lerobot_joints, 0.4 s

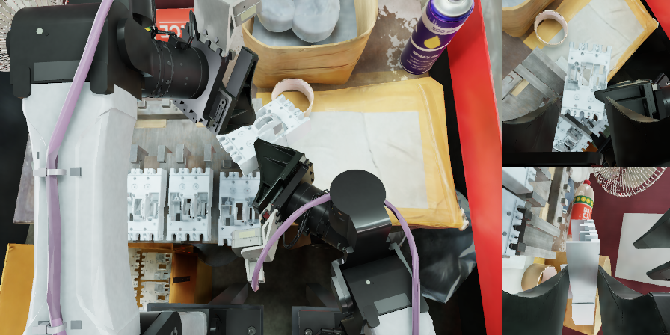R joints 17 54 27 5 -39 -94, 286 29 200, 52 81 -29, 30 15 94, 31. L joints 2 98 109 -81 39 34, 338 60 274, 29 -61 -74, -68 -67 29, 56. Camera 144 8 706, 23 7 -97, 1 -100 -7
{"right_j1.pos": 16.6, "right_j2.pos": 53.5, "right_j3.pos": 27.1, "right_j4.pos": 4.8, "right_j5.pos": -38.6, "right_j6.pos": -93.9, "right_grip.pos": 36, "left_j1.pos": 1.7, "left_j2.pos": 98.1, "left_j3.pos": 108.7, "left_j4.pos": -80.6, "left_j5.pos": 38.7, "left_j6.pos": 34.2, "left_grip.pos": 64}

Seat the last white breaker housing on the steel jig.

{"right_j1.pos": 18.9, "right_j2.pos": 51.7, "right_j3.pos": 25.9, "right_j4.pos": 6.4, "right_j5.pos": -39.2, "right_j6.pos": -94.8, "right_grip.pos": 0, "left_j1.pos": 0.2, "left_j2.pos": 99.3, "left_j3.pos": 108.1, "left_j4.pos": -79.0, "left_j5.pos": 39.7, "left_j6.pos": 35.4, "left_grip.pos": 64}
